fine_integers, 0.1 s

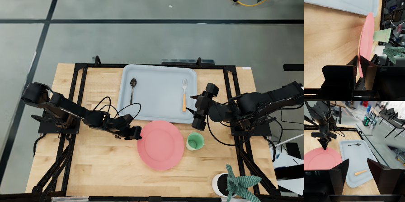R 15 -142 287, 47 67 -57, 88 -36 30, 45. L -86 81 80, -16 -76 -64, -18 -61 77, 5. Camera -305 26 1031, 40 -1 -91, 1 -100 1
1494,-14214,28746,-20218,-15873,-12830,4512,-8594,8071,8043,22432,-2942,-771,513

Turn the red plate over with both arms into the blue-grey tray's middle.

1494,-14214,28746,-20218,-15873,-12830,4572,-6735,9358,13540,22083,-5925,2865,0
